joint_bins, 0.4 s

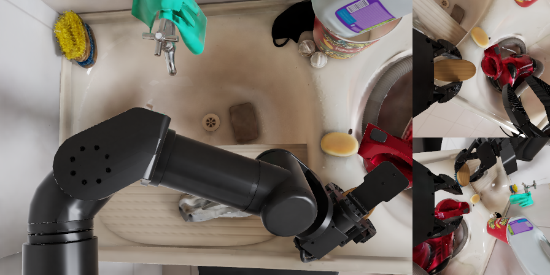R joints 38 -43 -40 -136 -25 46 61, 319 -309 120, 42 62 -66, 77 -63 -10, 67. L joints -93 5 -112 -110 143 21 49, 234 -169 55, 4 -34 -94, -75 -63 20, 67. Camera 299 -1 850, 10 17 -98, 2 -99 -16

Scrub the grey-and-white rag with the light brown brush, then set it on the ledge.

127 128 128 128 128 128 128 166 135 130 134 130 124 134 133 63
